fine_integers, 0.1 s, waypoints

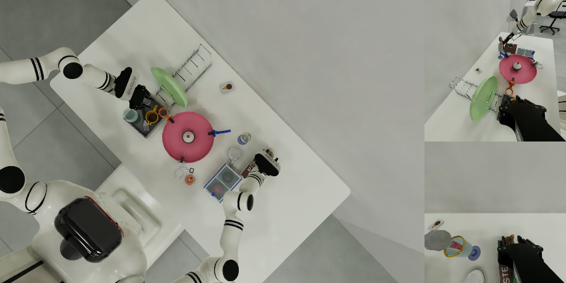R 560 -263 63, 63 -2 -77, -2 -100 1, 43. L 386 205 192, 23 -49 -84, -92 -38 -3, 22. Camera 368 -105 1354, 6 4 -100, 68 -73 1
56042,-26290,6285,29394,-170,10516,4265,38603,20469,19199,22872,-15504,7054,2154

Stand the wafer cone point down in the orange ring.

56437,-26031,5812,29434,-155,10537,926,38623,20439,19211,22869,-15541,7081,2175
